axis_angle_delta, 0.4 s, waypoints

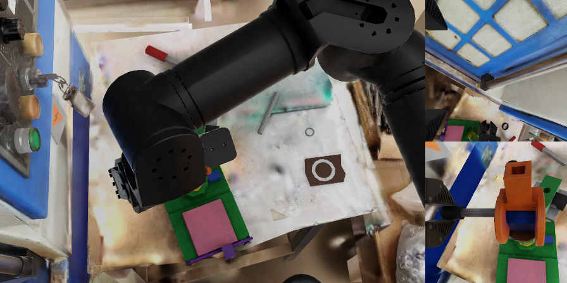R 457 -50 196, 43 4 -90, -84 37 -39, 20. L 265 234 528, 54 -9 -84, -16 -99 0, 108. Camera 169 35 1039, 26 -26 -93, -71 -71 0

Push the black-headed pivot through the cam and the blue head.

right position: -0.1 -0.5 0.1; rotation: 0.74 -0.32 -0.59 0.1; gripper: 0.0
left gripper: 10.8
